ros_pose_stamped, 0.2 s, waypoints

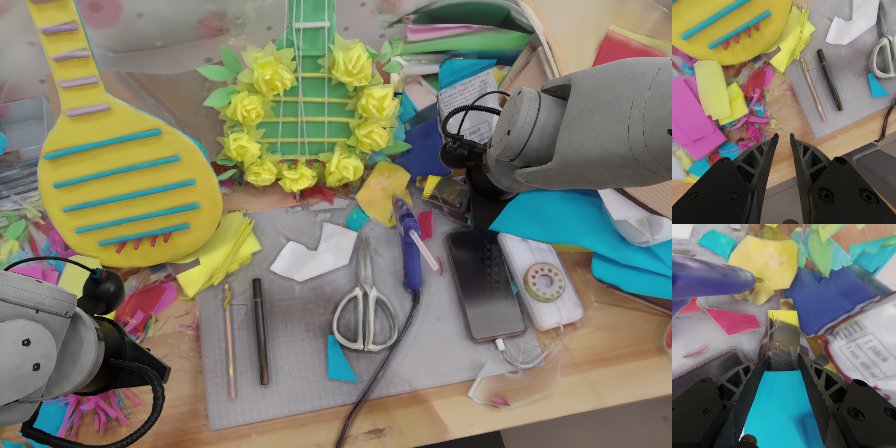R 457 -244 30, 22 7 -97, 86 -48 16, 42. L 284 221 130, 13 -6 -99, -42 -91 0, 20. Camera 110 16 824, 39 -7 -92, -19 -98 0
right_pose: {position: {x: 0.4573, y: -0.2442, z: 0.0304}, orientation: {x: 0.853, y: 0.508, z: 0.116, w: 0.025}}
right_gripper: {position: 0.0422}
left_pose: {position: {x: 0.2840, y: 0.2206, z: 0.1302}, orientation: {x: 0.974, y: -0.217, z: 0.068, w: 0.017}}
left_gripper: {position: 0.0201}

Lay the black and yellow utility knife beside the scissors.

right_pose: {position: {x: 0.4685, y: -0.2166, z: 0.0521}, orientation: {x: 0.812, y: 0.549, z: 0.194, w: -0.039}}
right_gripper: {position: 0.0000}
left_pose: {position: {x: 0.2837, y: 0.2198, z: 0.1294}, orientation: {x: 0.973, y: -0.220, z: 0.065, w: 0.014}}
left_gripper: {position: 0.0198}
